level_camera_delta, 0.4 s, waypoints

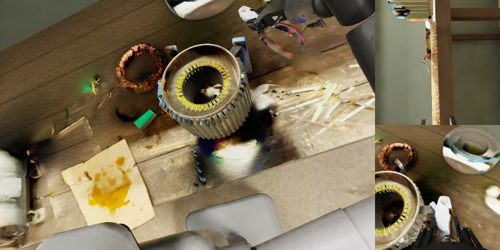R -10 549 451, -52 68 51, 70 0 71, 29. L -573 855 -90, -7 2 100, 1 100 -1, 42. Camera 858, -30 90 33, 95 31 0

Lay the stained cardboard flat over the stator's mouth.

R500501500500500500471 L498496526501499501458
